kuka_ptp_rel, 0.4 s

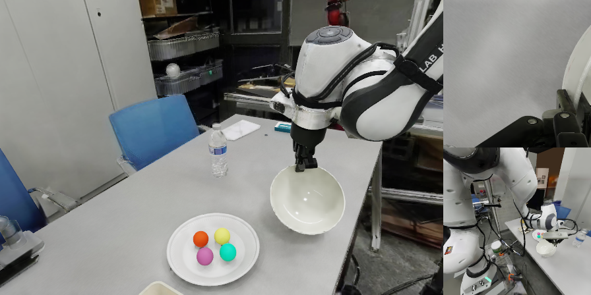R joints -8 12 -8 -136 -35 160 -20, 533 -175 157, 18 -29 -94, -53 78 -34, 6. Camera 361 412 519, 51 -73 -45, -84 -55 -7

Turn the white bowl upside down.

PTP_REL {A1 8.45, A2 -2.23, A3 -5.10, A4 -1.37, A5 -37.98, A6 -5.99, A7 37.92}
GRIP(0.1)
